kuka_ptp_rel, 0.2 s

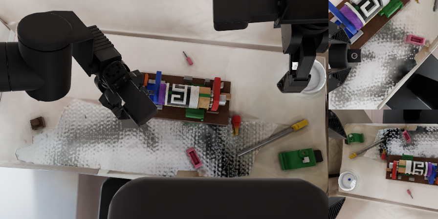R joints -154 -24 137 -125 -84 49 39, 361 -144 321, 1 -10 -99, 100 7 0, 100. L joints 96 125 68 -125 0 21 -61, 294 124 89, -17 -18 -97, -70 71 -1, 44. Camera 135 36 855, 21 2 -98, 9 -100 0

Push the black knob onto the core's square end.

R: GRIP(100.2)
L: PTP_REL {A1 1.02, A2 -1.53, A3 1.73, A4 -1.49, A5 3.33, A6 7.20, A7 2.34}
L: GRIP(0.0)
